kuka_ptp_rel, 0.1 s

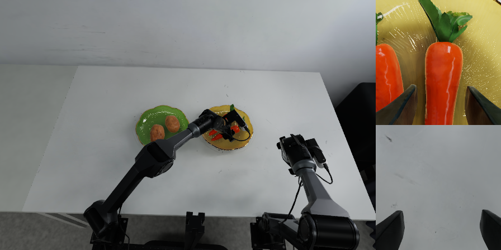R joints -3 71 -43 -26 55 85, 229 -387 143, 21 -38 -90, -95 -29 -10, 73. L joints -45 147 -131 -12 47 22, 408 -181 40, 26 -46 -85, -88 -47 -2, 45. Camera -117 16 935, 53 -1 -85, 1 -100 2

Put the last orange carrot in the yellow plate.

R: GRIP(73.7)
L: GRIP(46.6)
